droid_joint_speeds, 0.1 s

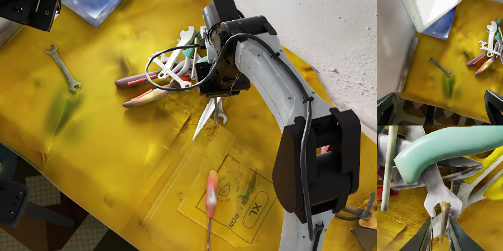R joints 34 127 100 -64 0 7, 348 -73 35, -2 0 -100, 46 -89 0, 21. L joints -15 78 98 -85 -7 -14, 273 255 305, 43 0 -90, 1 -100 0, 98. Camera 2 -3 845, 30 -5 -95, 30 -94 14

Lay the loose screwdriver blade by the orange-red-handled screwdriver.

[0.01, 0.01, 0.01, 0.00, 0.00, 0.01, 0.79, 0.00, 0.00, 0.00, 0.00, 0.00, 0.00, 0.00]
